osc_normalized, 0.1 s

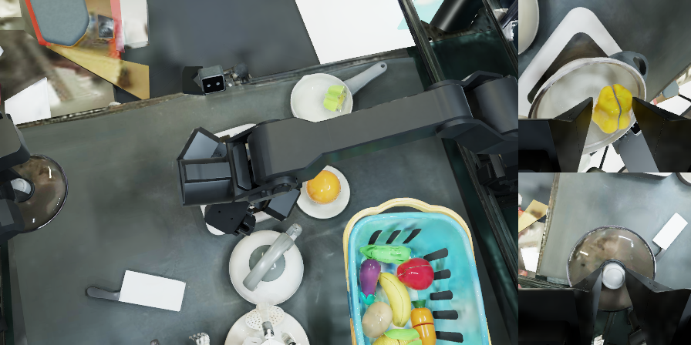R -139 -299 188, -4 22 -98, 97 22 1, 23. L -110 -7 89, -38 -19 -91, -60 -70 39, 43. Camera 119 -29 781, -30 9 -95, 27 96 1

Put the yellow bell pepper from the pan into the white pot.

[0.000, 0.000, 0.000, 0.000, 0.000, 0.000, 0.61, 0.000, 0.001, -0.013, 0.000, 0.000, 0.000, 0.12]
